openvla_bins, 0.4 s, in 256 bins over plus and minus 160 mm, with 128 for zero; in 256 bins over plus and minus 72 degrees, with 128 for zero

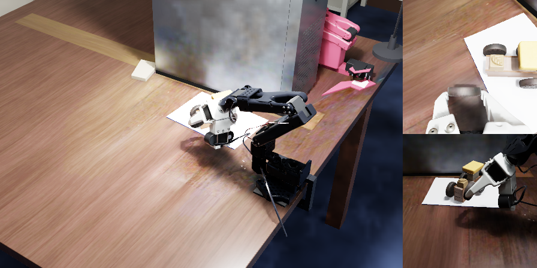R 1 -31 1287, -44 29 85, 85 -18 50, 40. Camera 833, 0 -79 -62

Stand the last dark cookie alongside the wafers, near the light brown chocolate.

146 123 150 124 143 117 63
